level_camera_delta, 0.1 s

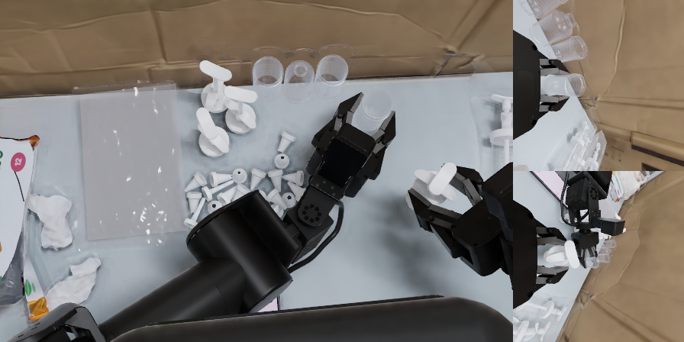R 217 773 124, -44 66 61, 81 0 59, 45. L 160 862 244, 49 34 80, 85 0 -52, 41. Camera 920, 0 98 19, 100 0 0

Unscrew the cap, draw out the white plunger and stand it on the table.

R508508499499503499455 L498508503500500501459
